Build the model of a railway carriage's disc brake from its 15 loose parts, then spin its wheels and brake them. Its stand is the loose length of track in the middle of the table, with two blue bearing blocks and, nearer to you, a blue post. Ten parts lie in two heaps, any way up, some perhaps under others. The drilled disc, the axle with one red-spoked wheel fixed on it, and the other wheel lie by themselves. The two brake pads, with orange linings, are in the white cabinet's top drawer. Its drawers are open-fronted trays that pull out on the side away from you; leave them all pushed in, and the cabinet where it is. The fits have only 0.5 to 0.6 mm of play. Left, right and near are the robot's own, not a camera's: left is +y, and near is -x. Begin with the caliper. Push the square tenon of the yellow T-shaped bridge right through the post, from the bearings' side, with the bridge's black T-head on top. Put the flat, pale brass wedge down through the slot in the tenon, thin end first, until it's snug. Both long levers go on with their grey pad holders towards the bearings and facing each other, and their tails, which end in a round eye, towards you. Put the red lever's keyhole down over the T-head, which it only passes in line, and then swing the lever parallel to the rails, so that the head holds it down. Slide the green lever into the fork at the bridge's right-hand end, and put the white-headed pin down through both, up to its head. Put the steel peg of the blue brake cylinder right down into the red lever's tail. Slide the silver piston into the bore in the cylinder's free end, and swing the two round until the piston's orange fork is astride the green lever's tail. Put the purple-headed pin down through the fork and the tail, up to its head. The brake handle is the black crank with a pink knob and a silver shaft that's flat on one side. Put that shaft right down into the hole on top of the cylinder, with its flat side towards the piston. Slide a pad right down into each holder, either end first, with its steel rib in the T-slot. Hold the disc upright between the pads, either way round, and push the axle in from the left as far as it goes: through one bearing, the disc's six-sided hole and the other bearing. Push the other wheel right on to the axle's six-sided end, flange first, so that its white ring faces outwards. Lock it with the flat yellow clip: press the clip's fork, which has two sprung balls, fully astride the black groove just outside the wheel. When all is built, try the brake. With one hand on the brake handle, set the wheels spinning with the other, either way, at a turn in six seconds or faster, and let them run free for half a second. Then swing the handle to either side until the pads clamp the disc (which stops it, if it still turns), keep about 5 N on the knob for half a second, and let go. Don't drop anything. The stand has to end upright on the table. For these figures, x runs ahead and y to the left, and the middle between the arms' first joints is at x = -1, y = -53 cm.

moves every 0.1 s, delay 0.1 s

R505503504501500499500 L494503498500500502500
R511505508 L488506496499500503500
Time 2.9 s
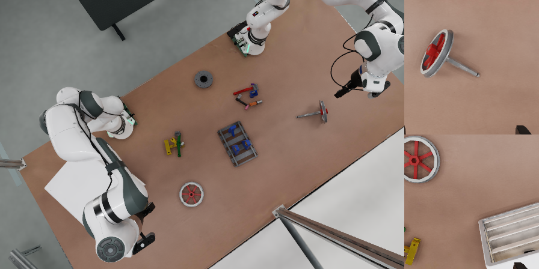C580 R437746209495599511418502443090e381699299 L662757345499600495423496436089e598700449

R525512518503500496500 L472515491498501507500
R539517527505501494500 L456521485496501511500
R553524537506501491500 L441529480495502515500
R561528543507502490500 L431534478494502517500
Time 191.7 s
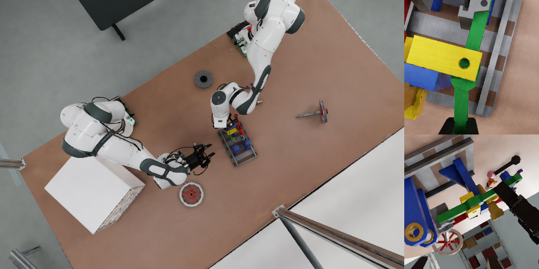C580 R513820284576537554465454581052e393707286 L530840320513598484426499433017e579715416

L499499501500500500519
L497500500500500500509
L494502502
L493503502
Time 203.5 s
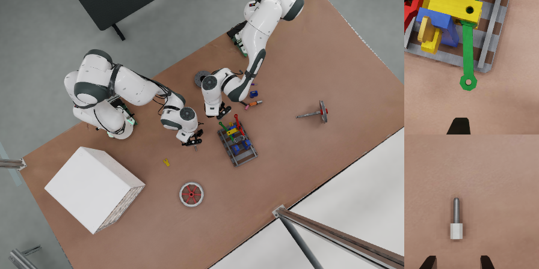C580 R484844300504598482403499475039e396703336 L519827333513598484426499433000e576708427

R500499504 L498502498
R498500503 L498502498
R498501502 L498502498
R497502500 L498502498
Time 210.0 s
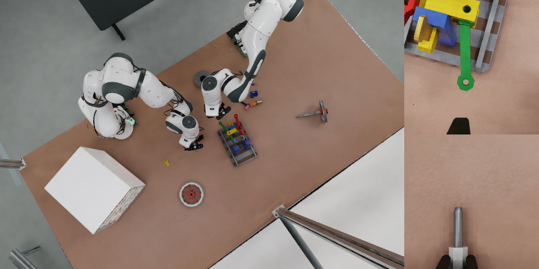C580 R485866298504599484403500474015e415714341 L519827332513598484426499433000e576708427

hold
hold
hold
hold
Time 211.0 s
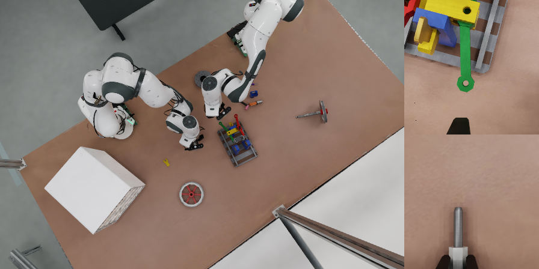C580 R485865298504599484403500474015e414713341 L519827331513598484427498432000e577708427

R500473500 L521475486501471521500
R500454502500499499490 L532465480503460528500
R500440506501498499490 L539458477505453532500
R499432509502496498490 L543457477509449533500
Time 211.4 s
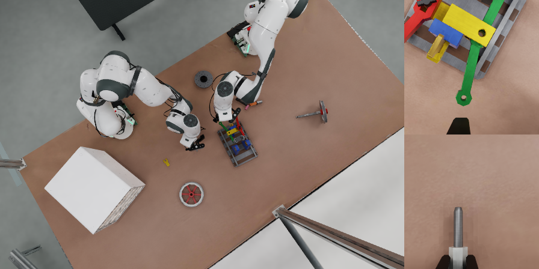C580 R487854295504598480404498472015e407709340 L526819325493599489456487411000e580706429

R494448512504497498490 L531469486506464523500
R493457515505497498490 L528471486509464523500
R491469513505497500490e464482476 L512482495507475517500
R495464511503495500490e466489495 L517483490513469521500
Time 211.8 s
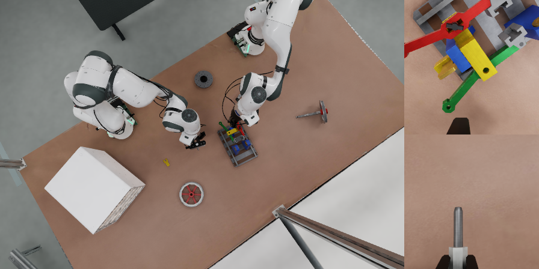C580 R487836296506598482405500468015e393701334 L537809319471595490498489401000e586704433

R498465510501495500490 L513488492511477515500
R503449507498491499490 L521486485515469520500
R507432506497490498490 L526491478521463525500
R509415502495488497490 L532498472527457531500
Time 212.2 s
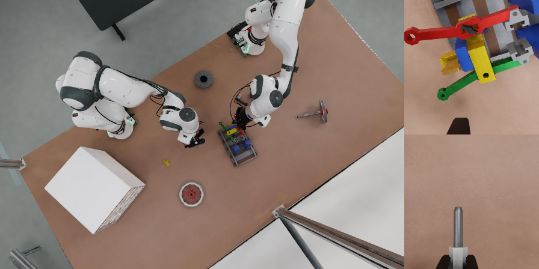C580 R487826299506599486408500462015e384699335 L543805317460591493524503403000e589705431

R510403500493488496490 L537507466533455533500
R508400502492487496490 L537512461536456534500
R506403504493487496490 L532513461536461531500
R505407505494487496490 L526511462534466529500
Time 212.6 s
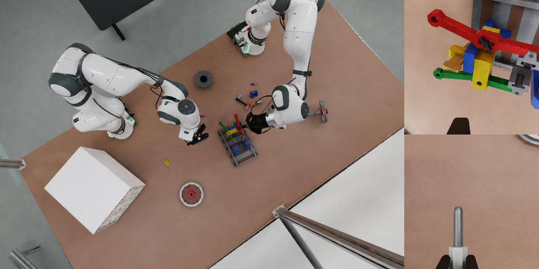C580 R490799298509598482413499450015e375700344 L557808310436577498555543429000e598711424

R507420506494482497490 L517507468527474523500
R511430507493476497490 L511502473521481518500
R516451508489465497490 L503498481513487512500
R519466508485457498490 L499495486508492508500
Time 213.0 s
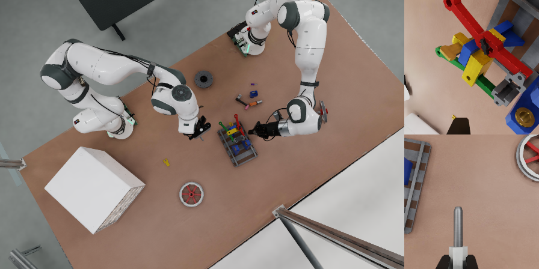C580 R493777299517596478427497432015e368701349 L563811304425566501558567453000e606719415

R522481506479450499490 L497494490504494506500
R525490505474445499490 L497494492503495505500
R526496504470443500490e485499495 L497495493502495505500
R526500504468443502490e487498493 L497496494502496505500
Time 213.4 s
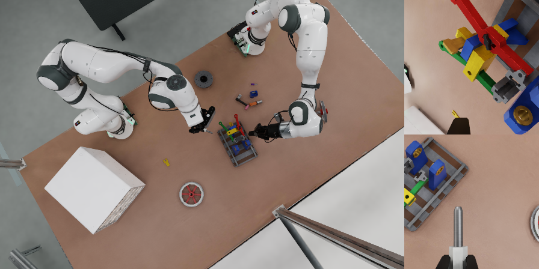C580 R501772301531590471472479406015e365701348 L563810303423564500557569456000e607721414

R527501505465444504490 L498498495501497504500
R529501507464445505490 L500500496501498503500
R531502507462446507490 L501500497
R532502508461448508490 L501500498
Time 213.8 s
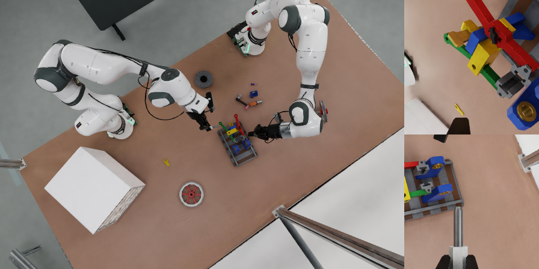C580 R510771302548577459531441425015e363701346 L562810302421562499556571458000e607722413

R532503510459450510490
R533503511457452511490
R533502510454455512490 L499498501
R533502509452457513490
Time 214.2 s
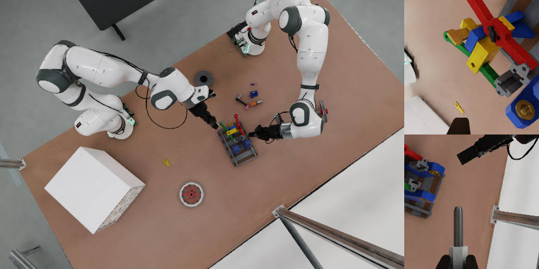C580 R517771304561565454560425473015e366701347 L562810302421561499556572458000e608722413

R532501508450460514490
R532499507448463514490
R530501506447467514490
R527505505446471513490e545562588
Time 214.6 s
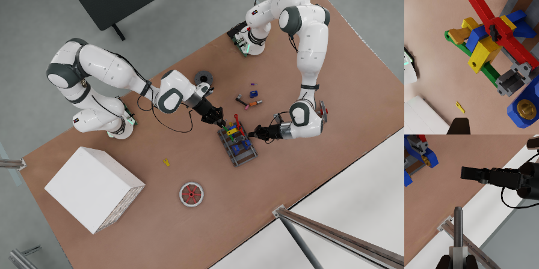C580 R528772308573550454568439542015e377707358 L562809302421561499556572458000e608722413

R522519504451478511490
R513523501463487507490
R511539498465491506490
R510559498467493506490e551660592
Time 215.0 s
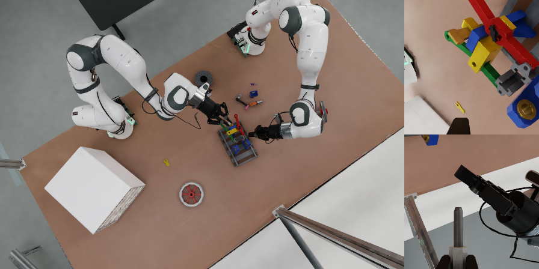C580 R533776309578541453561461569015e387724375 L562809302421561499556572458000e608722413

R512575498468493506490e547674574
R513587493469494505490
R511589488470495504490
R507573486475495503490e514632515
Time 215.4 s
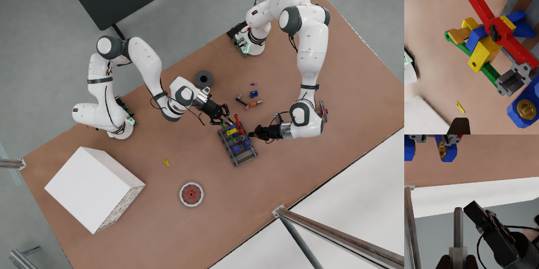C580 R537798312579534450558484580015e396758392 L562809302421561499556572458000e608722413

R505557488479495502490e505600504
R502540490486496502490
R499529490492498501490
R497521491496499500490
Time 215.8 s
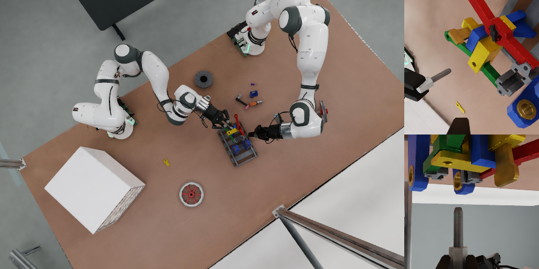C580 R539814311581527447555499584015e399783395 L562809302421561499556572458000e608722413

R497519493
R497517493e499512499
R497515492e499510499
R495512490
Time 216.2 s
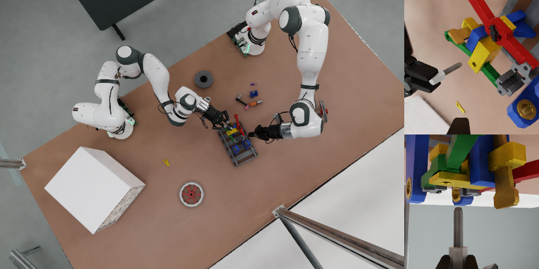C580 R541819313582526449553499585015e399786394 L562809302421561499556572458000e608722413

R492509487
R491503487
R491502487
R491502487
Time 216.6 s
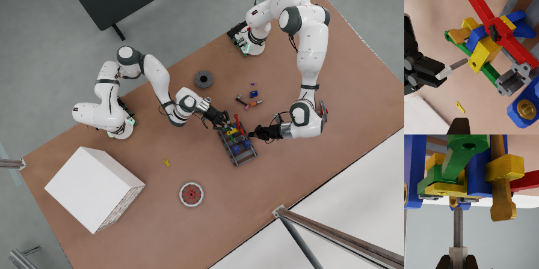C580 R541820312582526448554500584015e399787394 L562809302421561499556572458000e608722413

R491502488
R492503490
R495503494
R497502499
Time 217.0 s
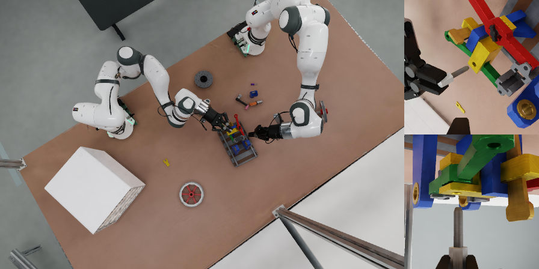C580 R539820309581525447555500583015e398787394 L562809302421561499556572458000e608722413

R500501502
R501500503
R501500502
hold
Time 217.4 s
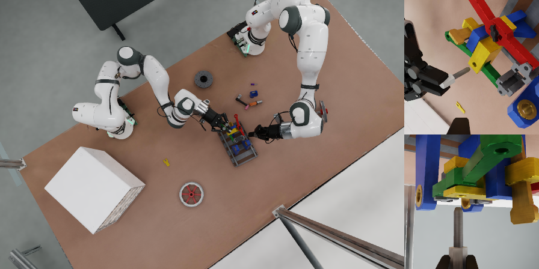C580 R539821309581526447555500584015e398787394 L562809302421561499556572458000e608722413

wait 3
R501500500
R501502500
R501504500
R502506500e502497500
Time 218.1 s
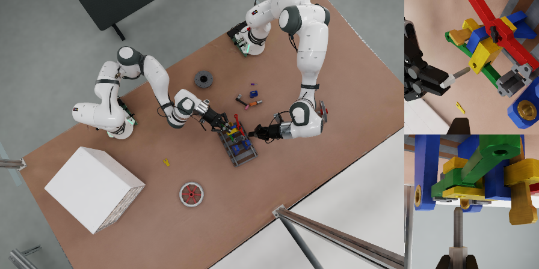C580 R539821309581525447554500584015e398788394 L562809302421561499556572458000e608722413

R502507500e502494500
R500508499
R498507497
R499503497
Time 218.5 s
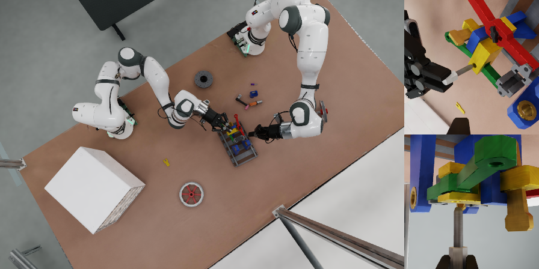C580 R539822310582524448553501585015e398789394 L562809302421561499556572458000e608722413

R499501498
R499502498
R499502498
R500502498
R500502499
R500502500
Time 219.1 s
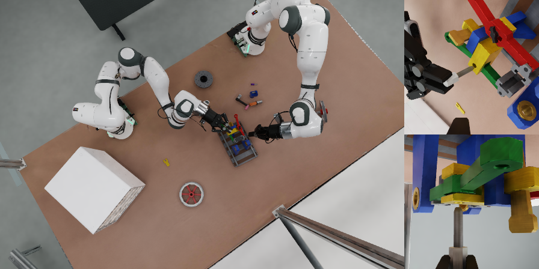C580 R539822309582524447554501584015e398789394 L562809302421561499556572458000e608722413

hold
hold
hold
hold
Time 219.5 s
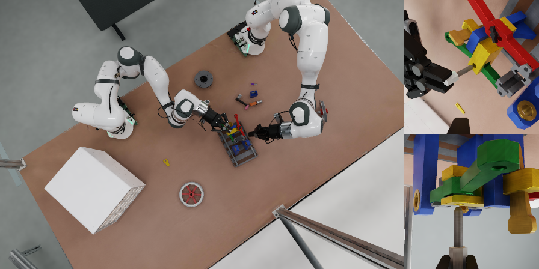C580 R539822310581525447554500584015e398787395 L562809302421561499556572458000e608722413

hold
hold
hold
hold
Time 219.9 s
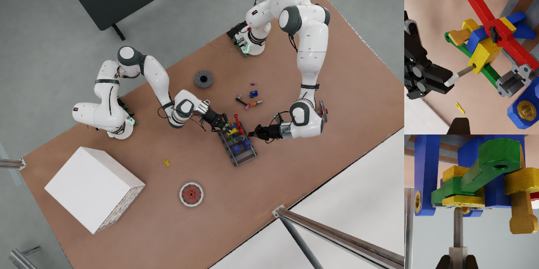C580 R539823309581526447555500584015e399786394 L562809302421561499556572458000e608722413

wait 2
R502501501
R503502500
R504502500499499499490
R505503499498498498490
R504502499
R504501499498498498490e501510498
R504499499498498498490e501510498
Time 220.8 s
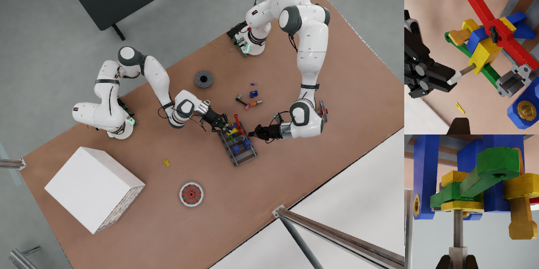C580 R540823309581525447554500584015e399786394 L562809302421561499556572458000e608722413

R503500499
hold
hold
hold
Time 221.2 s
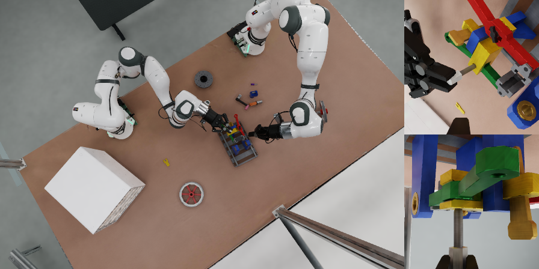C580 R540823309581525448554500584015e399787394 L562809302421561499556572458000e608722413

hold
hold
hold
hold
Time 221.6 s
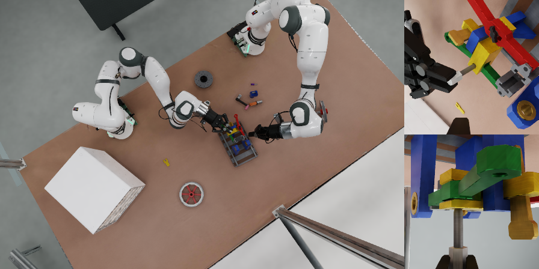C580 R540823309582524448553500585015e400788394 L562809302421561499556572458000e608722413

hold
hold
hold
hold
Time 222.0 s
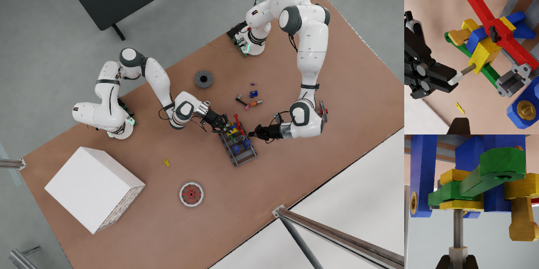C580 R540824309582524448553500585015e399790394 L562809302421561499556572458000e608722413

hold
R499501501
R499503501500502499490
R498506501
R497508502500503498490
R496509502500503498490
R496510502499503498490
R496508502499503498490
R496505502499502498490e492504502
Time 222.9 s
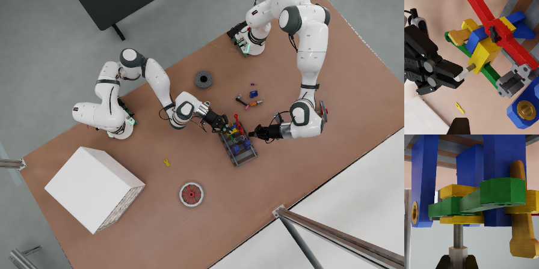C580 R540828309582523447555500584015e399791394 L562809302421561499556572458000e608722413

R497505502499502498490
R497507502
R497507502
R497509502
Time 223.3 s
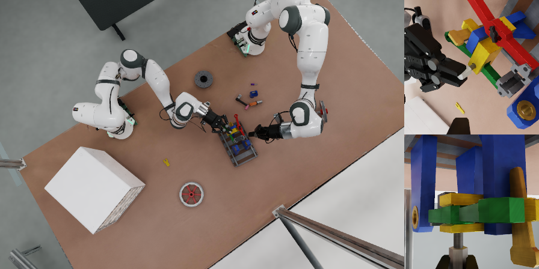C580 R540828309582522447555498584015e398793394 L562809302421561499556572458000e608722413

R497512502
R497513502
R497515502
R498516502
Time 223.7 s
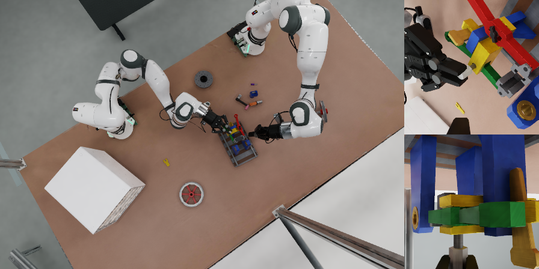C580 R540829309582521447555497583015e398794394 L562809302421561499556572458000e608722413

R498515502e498500501
R498515502e499499501
R498513503498501503490
R498509502499501503490
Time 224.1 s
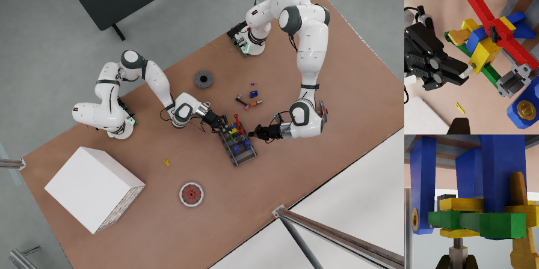C580 R540829309582520447555498584015e397794394 L562809302421561499556572458000e608722413

R498509502500501503490
R498509502500501503490
R498509502500501503490
R498509502500501503490
R498509502500501503490
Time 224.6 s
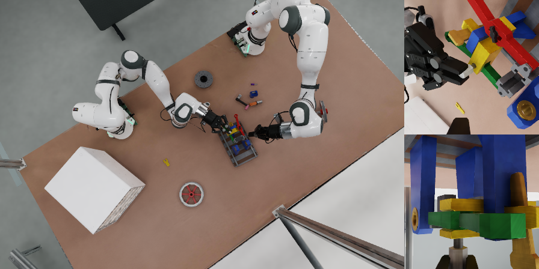C580 R540829309582520447555499584015e397795394 L562809302421561499556572458000e608722413

R498509502500501503490
R498509502501501503490
R498509502501501502490
R498507502
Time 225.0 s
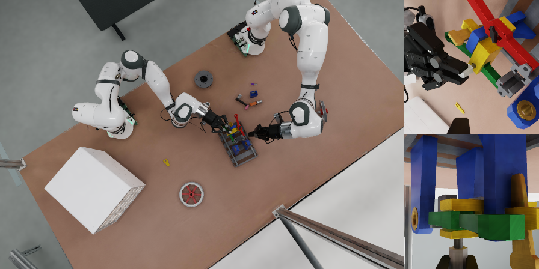C580 R540829309582520447555499584015e397795394 L562809302421561499556572458000e608722413

R498506502500501500490
R498503502499500499490
R498501502498500497490
R498501502497500498490
R499500502496500498490
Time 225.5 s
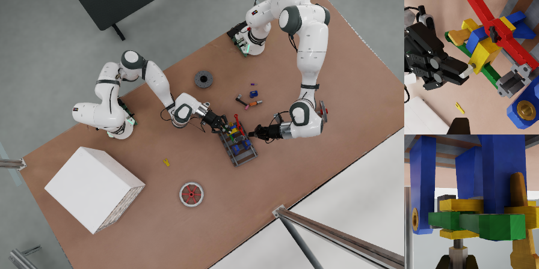C580 R539829309582519446555497583015e397795394 L562809302421561499556572458000e608722413

R499501502496499500490
R500501502496499501490
R500503502496499504490
R500505502496499506490
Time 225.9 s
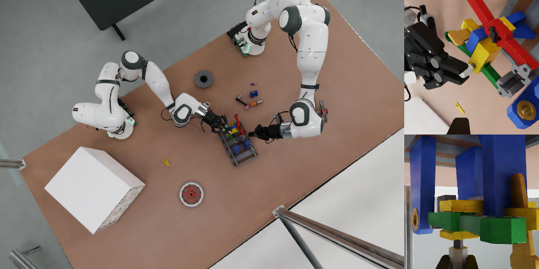C580 R539830309582518446555499584015e397796393 L562809302421561499556572458000e608722413

R500505502497500503490
R499506501499500500490
R498506501500500497490
R498506501500500494490e496517497
